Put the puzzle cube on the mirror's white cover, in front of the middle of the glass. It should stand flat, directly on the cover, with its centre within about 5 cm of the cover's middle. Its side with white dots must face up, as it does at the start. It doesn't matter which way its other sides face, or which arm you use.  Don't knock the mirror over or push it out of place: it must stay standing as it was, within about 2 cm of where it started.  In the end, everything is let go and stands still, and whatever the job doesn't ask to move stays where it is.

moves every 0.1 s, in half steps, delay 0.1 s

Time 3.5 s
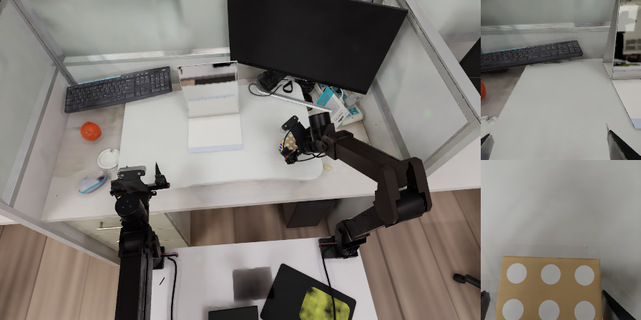C560 R542715387455578544572501570073 L421696356485510598599501515088

R498510506500502500460
R502506502500502500460
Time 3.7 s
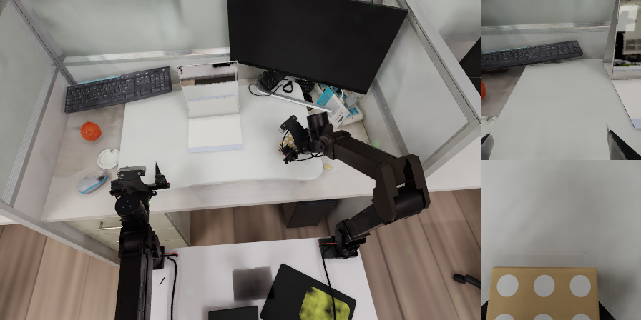C560 R541715388455577545572501570056 L421696356485510598599501515088

R502506502500502500460
R502496500500502500460
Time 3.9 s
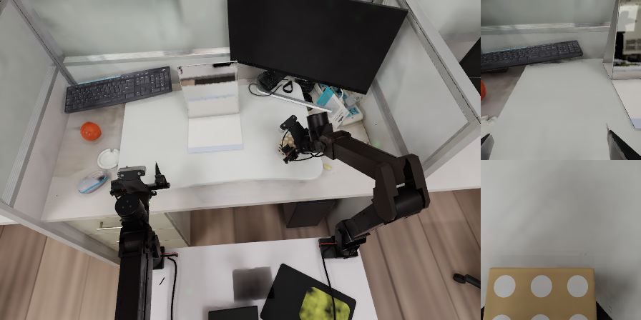C560 R541715388455577545572501570056 L421696356485510598599501515088

R502486500498502500460
R494454502
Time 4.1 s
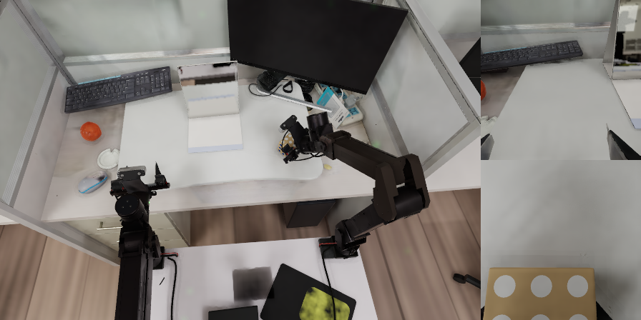C560 R541715388456578544572502569056 L421696356485510598599501515088

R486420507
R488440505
